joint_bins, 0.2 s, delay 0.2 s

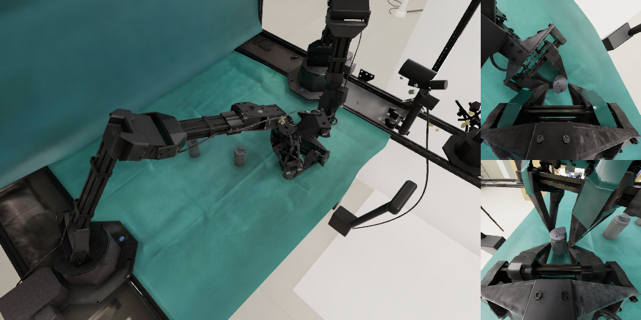R joints 40 26 51 36 -59 -8, -186 -76 24, -12 93 -34, 99 13 0, 35. L joints -16 36 -19 -7 56 23, -182 -75 65, -18 -25 -95, -80 61 -1, 47. Camera -445 408 775, 42 -44 -80, -73 -69 0

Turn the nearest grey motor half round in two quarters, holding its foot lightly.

128 128 127 129 129 127 100 128 128 128 128 128 128 158
